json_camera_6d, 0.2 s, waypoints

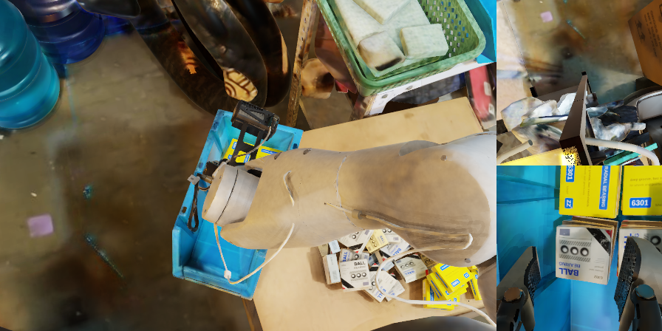R -25 14 989, -10 -16 98, 92 37 15, 58. L -375 21 572, -1 -23 97, 100 4 2, 121. Camera 1016, 0 -35 -94
{"right": {"position": [-0.025, 0.014, 0.989], "rotation": [0.385, -0.916, -0.110, 0.918, 0.367, 0.153], "gripper": 0.058}, "left": {"position": [-0.375, 0.021, 0.572], "rotation": [0.039, -0.973, -0.226, 0.999, 0.036, 0.018], "gripper": 0.121}}

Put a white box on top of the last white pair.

{"right": {"position": [-0.026, 0.013, 0.981], "rotation": [0.385, -0.916, -0.110, 0.918, 0.367, 0.153], "gripper": 0.059}, "left": {"position": [-0.375, 0.021, 0.572], "rotation": [0.039, -0.973, -0.226, 0.999, 0.036, 0.018], "gripper": 0.121}}
